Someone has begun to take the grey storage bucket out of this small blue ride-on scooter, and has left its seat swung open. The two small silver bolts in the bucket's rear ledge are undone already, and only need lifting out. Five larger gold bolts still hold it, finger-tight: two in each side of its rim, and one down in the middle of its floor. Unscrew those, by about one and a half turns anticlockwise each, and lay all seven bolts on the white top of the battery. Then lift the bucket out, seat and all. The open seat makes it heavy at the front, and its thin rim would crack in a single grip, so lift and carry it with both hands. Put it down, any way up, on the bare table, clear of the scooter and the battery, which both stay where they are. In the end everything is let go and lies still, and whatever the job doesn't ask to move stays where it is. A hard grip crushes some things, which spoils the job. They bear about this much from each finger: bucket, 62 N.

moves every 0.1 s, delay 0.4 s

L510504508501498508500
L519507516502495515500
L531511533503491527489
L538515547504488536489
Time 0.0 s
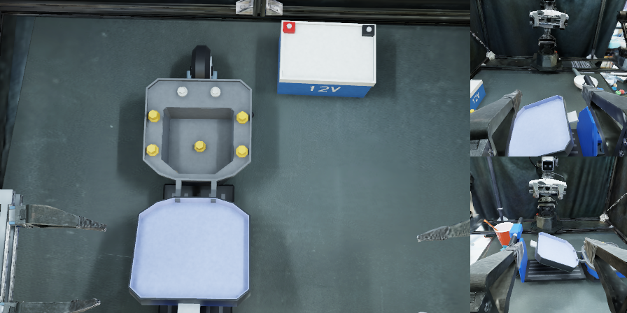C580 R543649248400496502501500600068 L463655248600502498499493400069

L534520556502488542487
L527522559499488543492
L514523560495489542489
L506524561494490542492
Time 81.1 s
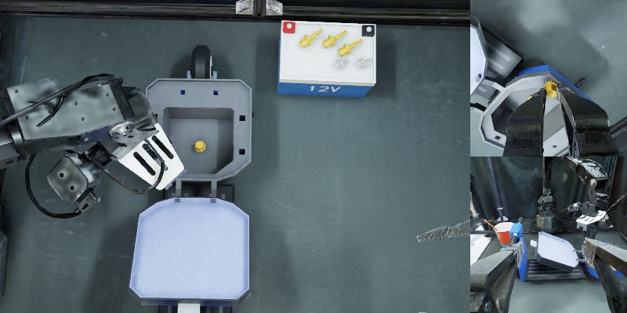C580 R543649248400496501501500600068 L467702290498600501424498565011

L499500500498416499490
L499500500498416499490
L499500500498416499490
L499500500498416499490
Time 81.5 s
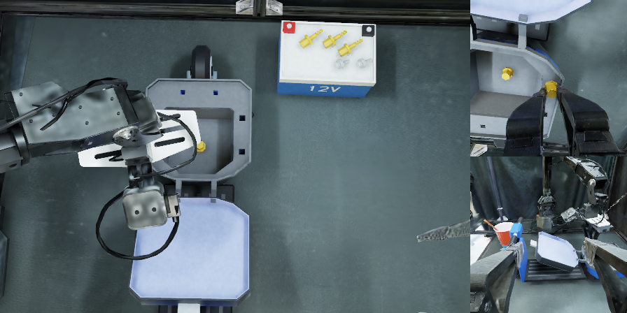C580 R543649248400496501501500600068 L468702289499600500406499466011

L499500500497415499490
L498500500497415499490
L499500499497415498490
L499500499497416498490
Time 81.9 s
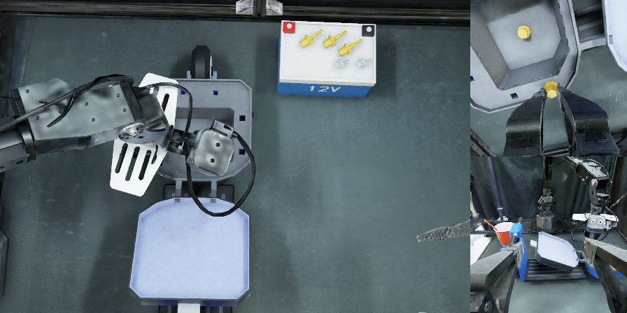C580 R543649248400496501501500600068 L469702289500600500487500401011

L499500499497416498490
L499499499498416498490
L499499498498416498490
L499499498498416498490
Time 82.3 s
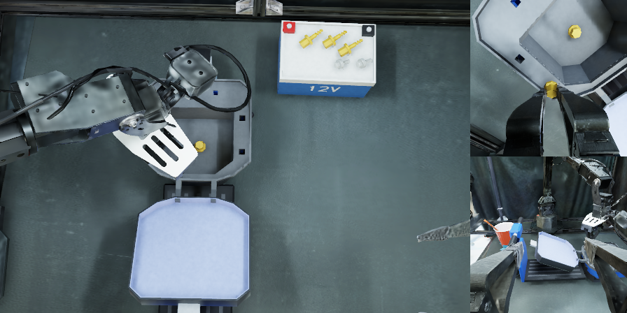C580 R543649248400496501501500600068 L469701290502600500582499443011

L500499499499416498490
L500499499499416498490
L500500499499416498490
L500499500500429498490
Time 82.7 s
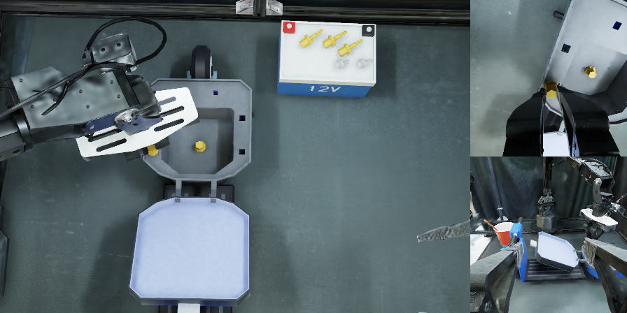C580 R543649248400496501501500600068 L469701291501600501588499548011

L500500500500442498490
L500500500500467498516
L500500500501487499516
L500500499500498499513
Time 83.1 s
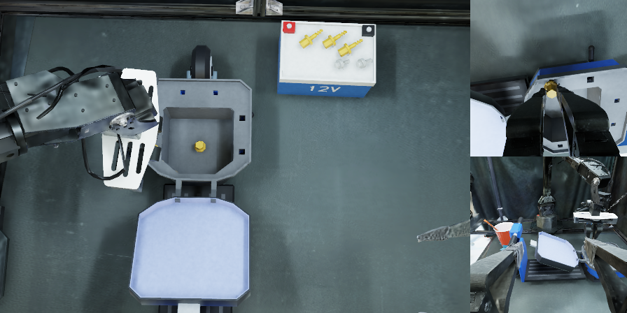C580 R543649248400496501501500600068 L468701291499600501499499600011

L498502498
L497502499
L497502498
L497502498
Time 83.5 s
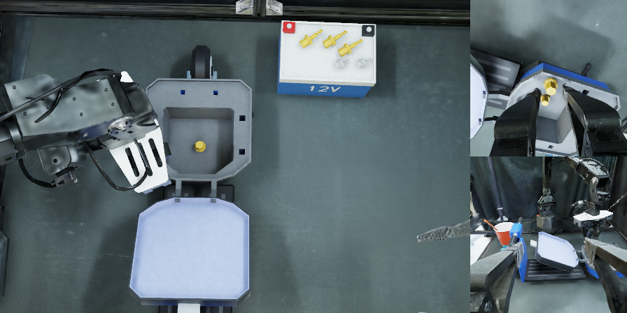C580 R543649248400496501501500600068 L468701291500600502461498592025

L498501499501520501500
L499501500501540501500
L499500500502565502500
L499500501502581502500
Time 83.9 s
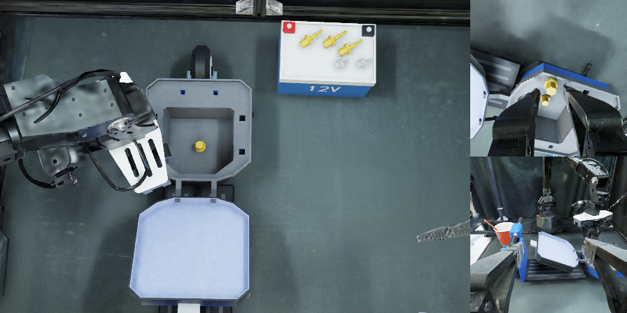C580 R543649248400496501501500600068 L468701290500600502461498592026

L500500502502588502500
L500500504502589502500
L501500506502589502500
L501500506502589502500
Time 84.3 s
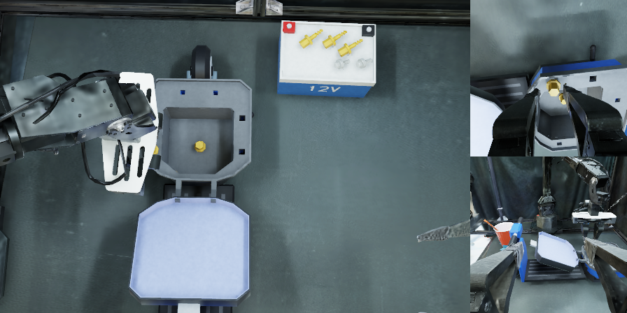C580 R543649248400496501501500600068 L468701290501600502521498598026

L502500506502589502500
L503500506502589501500
L503500504502590501500
L504499504502590501500
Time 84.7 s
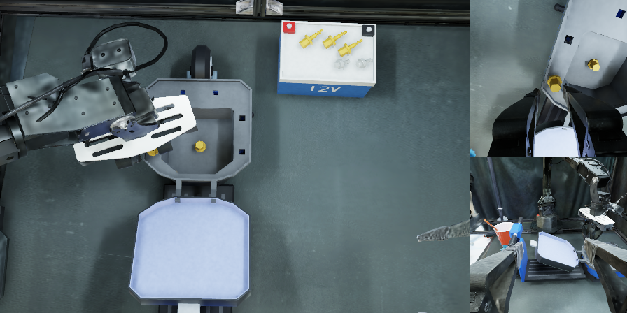C580 R543649248400496501501500600068 L468701288502600500598498518026

L504499503502590501500
L505499502502590501500
L504499502502577501500
L504499502502563500500
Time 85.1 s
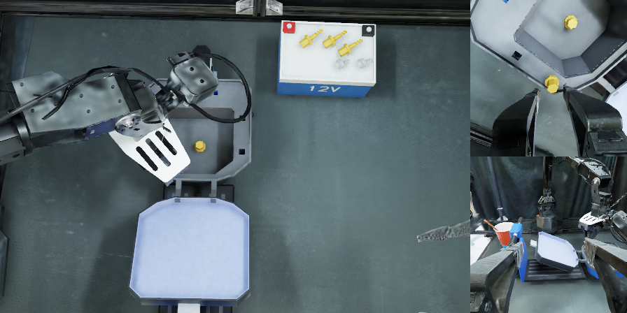C580 R543649248400496501501500600068 L467701289500600498555498416026

L503500502501536500500
L502500500501514500500
hold
hold
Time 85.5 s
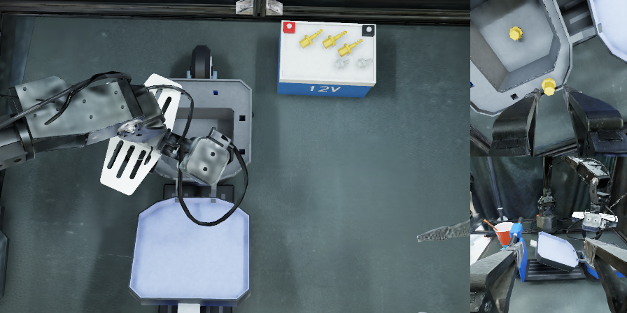C580 R543649248400496501501500600068 L467701288498600498452497412026

hold
hold
L500499501500500499474
L501499501500500499474
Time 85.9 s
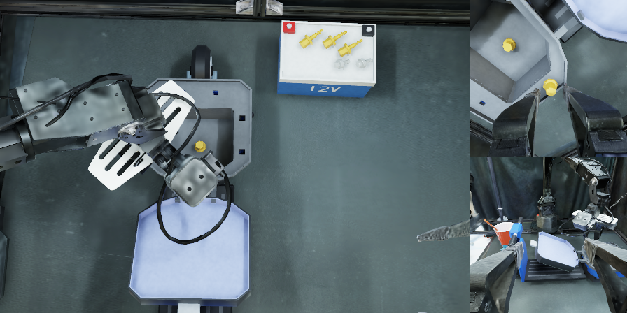C580 R543649248400496501501500600068 L467701289498600499435498424026

L500499500500500500486
L501499500500500500490
L501499500500500500490
L500499500500500500490
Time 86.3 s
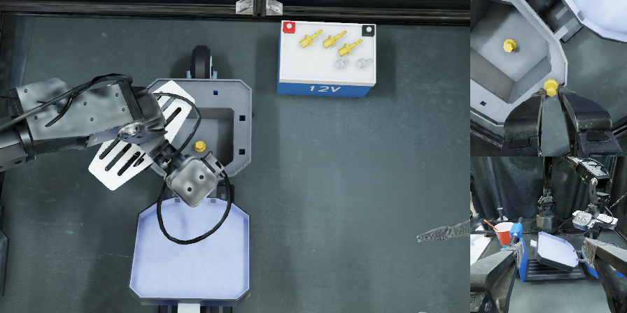C580 R543649248400496501501500600068 L468701289498600499435498424012

L500499500499481499490
L500500500499462499490
L501499500498439498490
L501499500498424498490
L501499500498417498490
L501500500498415499490
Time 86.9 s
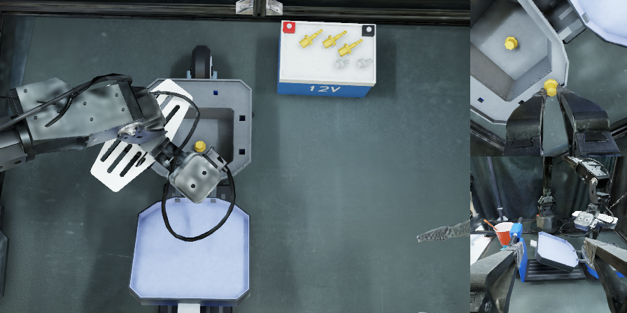C580 R543649248400496501501500600068 L468701289499600499446499416011

L501500501497415499490
L501500501497416499490
L500499501498416499490
L500500500498415499490
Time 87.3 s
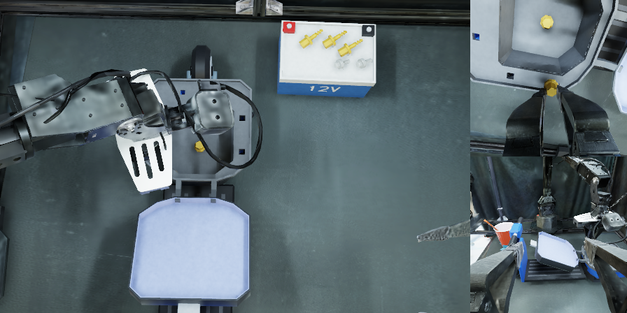C580 R543649248400496501501500600068 L468701289501600499537499407011

L500500501498415498490
L499500501498416498490
L499499500498416498490
L499500500498416499490
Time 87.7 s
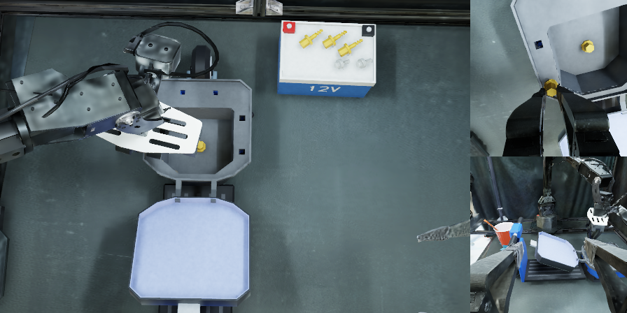C580 R543649248400496501501500600068 L469700290502600500600498491011

L499500499498428499490
L499501500499441499490
L498499500500467500490
L499497500500487500490
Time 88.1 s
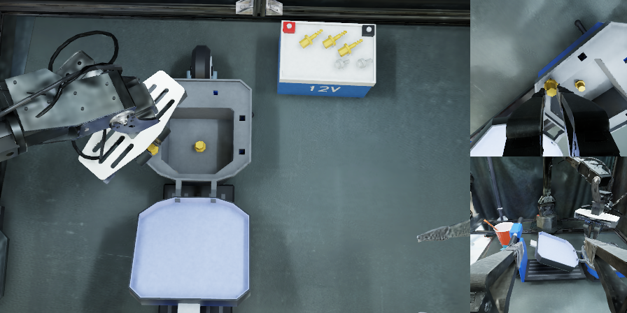C580 R543649248400496501501500600068 L469700291501600502553498585011

L499493499
L499490499
L500491499
L500494500
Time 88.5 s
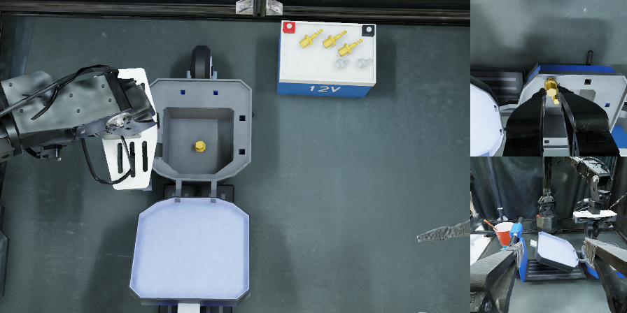C580 R543649248400496501501500600068 L468700291500600502492498600011

L501497501
L501498501
L501498501
hold
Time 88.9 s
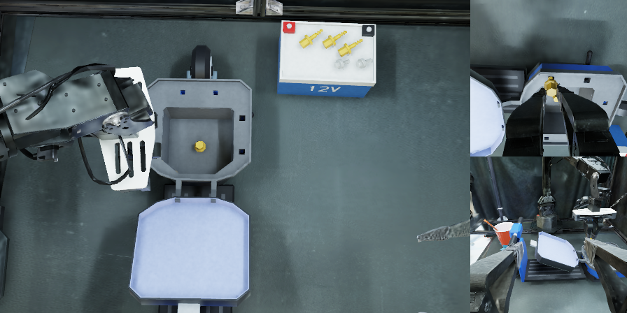C580 R543649248400496501501500600068 L467698290500600502491498600011

hold
L501499501
hold
hold
L500505501
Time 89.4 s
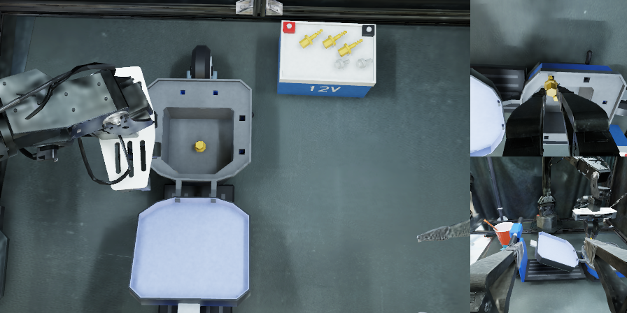C580 R543649248400496501501500600068 L468697290500600501490499600011

L500510501
L500512500
L498515499
L498514499499500502516
L498514498499500502516
L497513498499500502512
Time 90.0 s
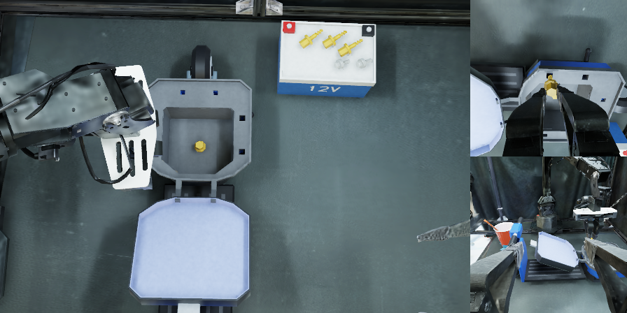C580 R543649248400496501501500600068 L468697291501600502490498599011

L495510497
L495509497
L495509497499501503500
L497506498
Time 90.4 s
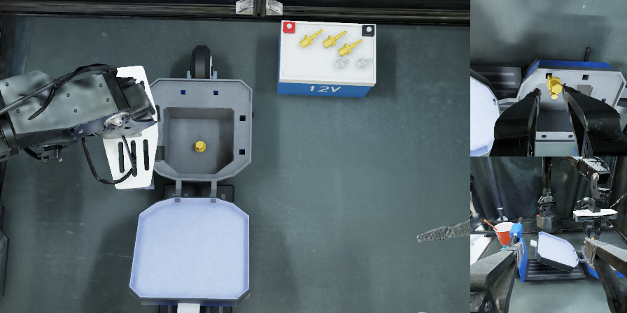C580 R543649248400496501501500600068 L469698291502600503490497599025

L498504499500521502500
L499503499500540502500
L499502500501566502500
L500500500501581502500
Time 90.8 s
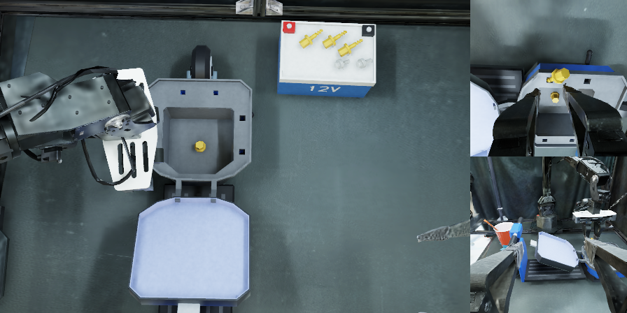C580 R543649248400496501501500600068 L468700291501600503490497599025

L500499502501589501500
L502497504502590500500
L503496505502590500500
L504496506502589500500
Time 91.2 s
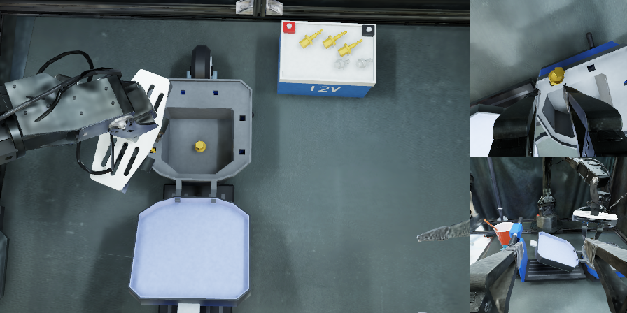C580 R543649248400496501501500600068 L468701290500600502549498587025

L504496505502590500500
L505495504502590500500
L505494504502591499500
L506495503502591499500
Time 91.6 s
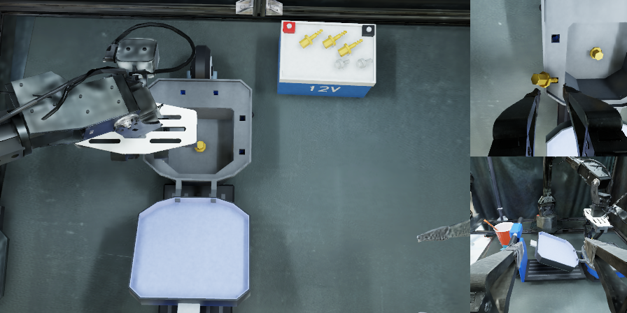C580 R543649248400496501501500600068 L468702288500600499599500488025

L506494503502591499500
L506494502502591499500
L505495501502577499500
L503495501502563499500
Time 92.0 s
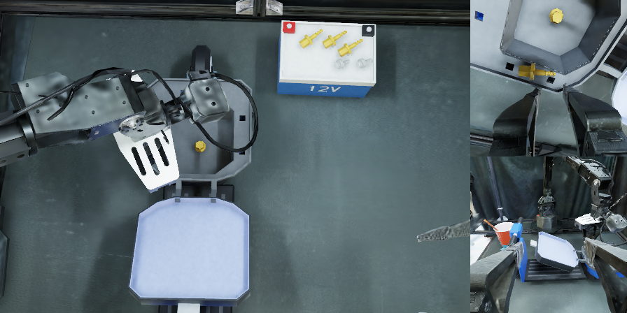C580 R543649248400496501501500600068 L467702288498600497527498404025

L502494501501536498500
L502493501501514498500
L502494500501503498500
L501494500
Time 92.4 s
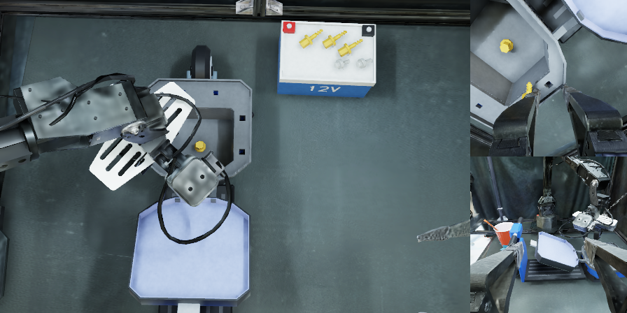C580 R543649248400496501501500600068 L467702289496600498428496430025

L502494500
L502494500
L502496500
L501497500
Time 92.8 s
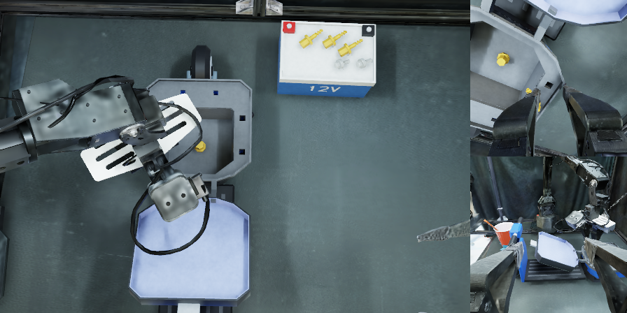C580 R543649248400496501501500600068 L467702289496600499415496447025

L501498500
hold
hold
hold
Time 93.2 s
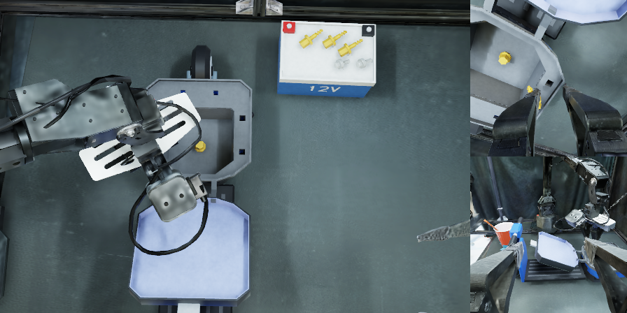C580 R543649248400496501501500600068 L467701289497600500415497448025

L501494501
L501488501500499499500
L504488509500493499500
L507491518500487499500
L507496522500485499500
L505501523499485500500
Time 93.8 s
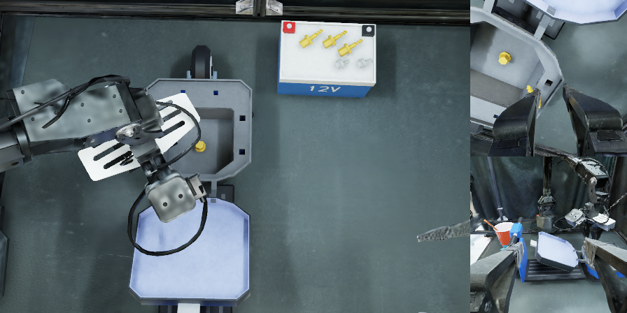C580 R543649248400496501501500600068 L467700289497600499415497448025

L503502516499491500500
L501502510500495501500
L501501506500497500500
L501501505
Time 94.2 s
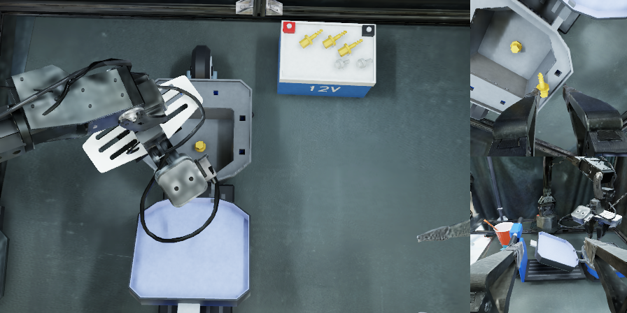C580 R543649248400496501501500600068 L469697293499600500421499439025

L501501504
L501501504
L500501504
L500501503
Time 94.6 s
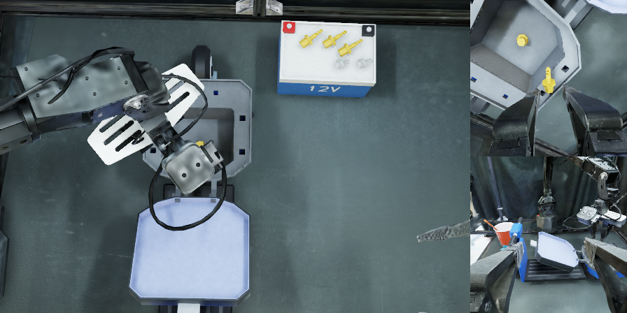C580 R543649248400496501501500600068 L470697295499600499424498435025

L500501502
hold
hold
hold
hold
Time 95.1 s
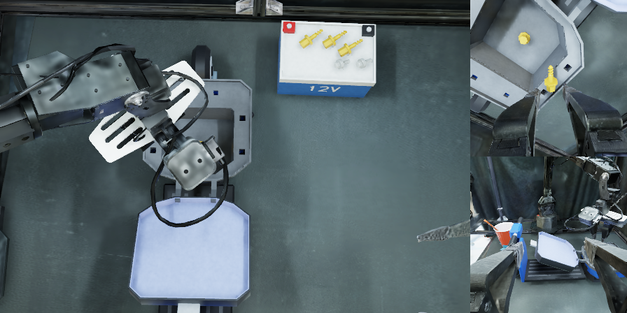C580 R543649248400496501501500600068 L470697296499600499425498434025

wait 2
L499504500
L499507500
L498511500
L496516499
L495517499
L496515498
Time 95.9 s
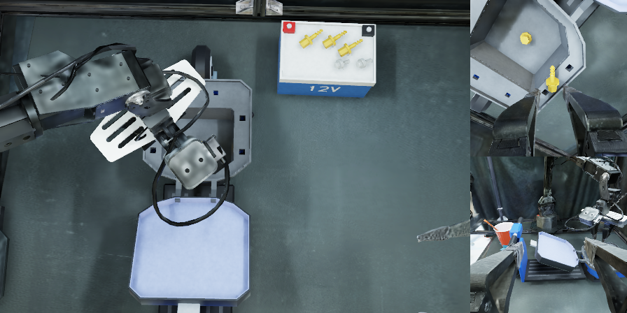C580 R543649248400496501501500600068 L470698296499600499425499434025

L496511498
L496508498
L495509498
L495509497
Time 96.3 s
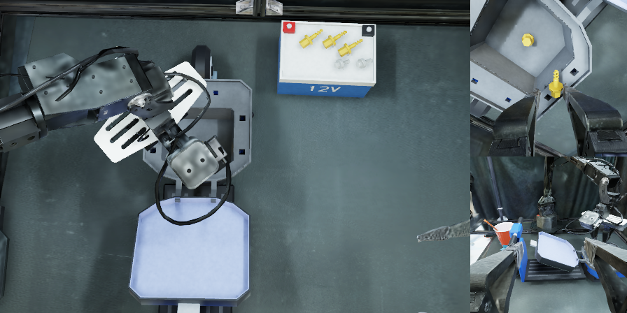C580 R543649248400496501501500600068 L471701297500600500425500434025

L495509498
L495509498
L496509498
L495509497
L495509498
L495509498
L495508498
L496508498
L496509498
L495509498
L496501499
L497493499
L497493499
L497494499
L498497499500500500507
L498497500500500500507
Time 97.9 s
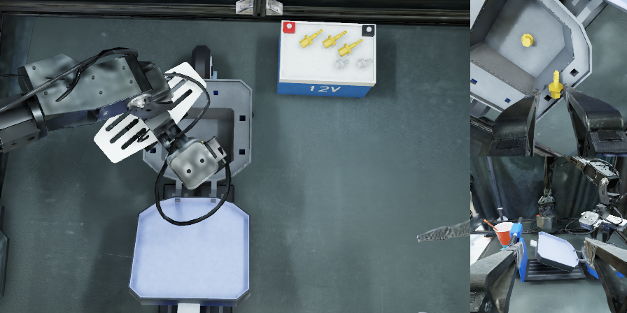C580 R543649248400496501501500600068 L470701296500600500425500434026

L498497500
L499497500
L499497500
L499497500
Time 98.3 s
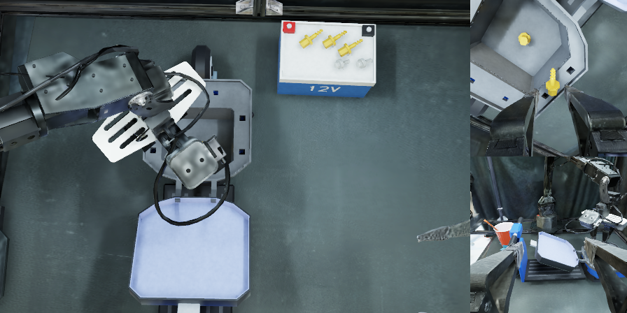C580 R543649248400496501501500600068 L470700296498600499425498434030

L499497500
L499497500
L500498500
hold
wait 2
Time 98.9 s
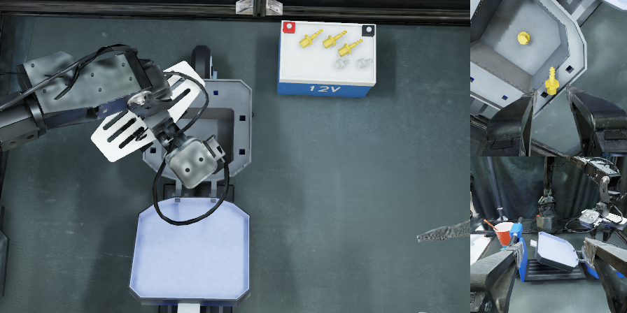C580 R543649248400496501501500600068 L470699296498600499425498433032

L499503499
L498505498
L498507498
L497509497
L498509498
L499510498
L499509499
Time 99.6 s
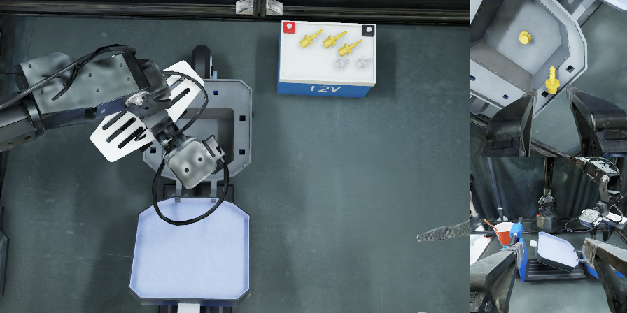C580 R543649248400496501501500600068 L470699296499600499425499433032

L499510499
L499509499
L499509499
L498509498
